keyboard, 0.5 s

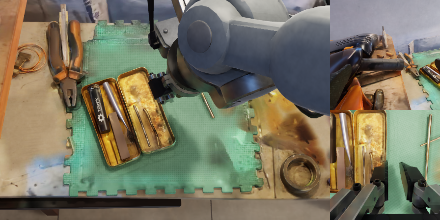R 49 645 273, -8 98 18, 93 1 37, 18. L -225 485 117, 9 27 96, 99 2 -10, 100. Camera 705, 6 93 36, 100 -6 0

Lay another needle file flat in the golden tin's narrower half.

R> d41 f9 w22 q1 x1
